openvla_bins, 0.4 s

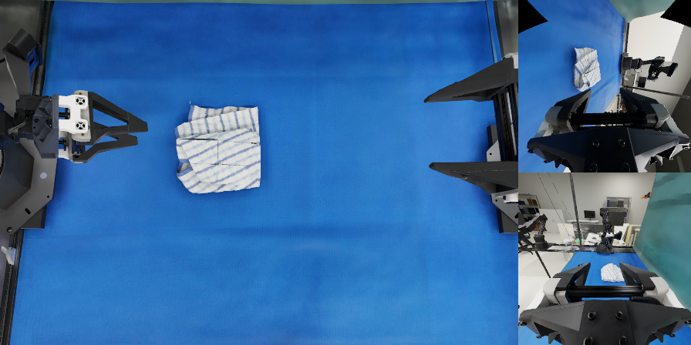R 195 -43 411, -100 2 5, -1 -98 18, 66. L -180 -55 550, 88 -1 47, 46 -19 -87, 65. Camera 675, -1 -21 -98

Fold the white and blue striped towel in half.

done
